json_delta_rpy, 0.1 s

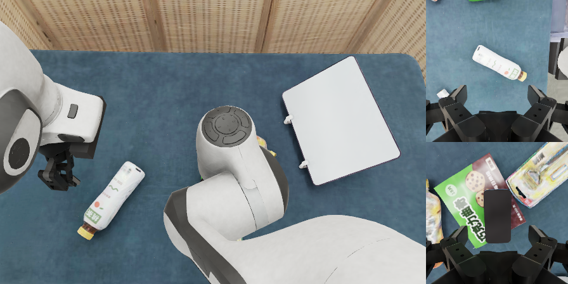R 335 -12 147, 0 0 -100, -90 44 0, 85. L 326 251 305, -2 2 -100, -100 0 2, 85. Camera 147 -8 863, 38 3 -92, 8 -100 1

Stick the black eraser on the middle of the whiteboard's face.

{"right": {"position": {"x": -0.1, "y": 0.1, "z": -2.7}}}
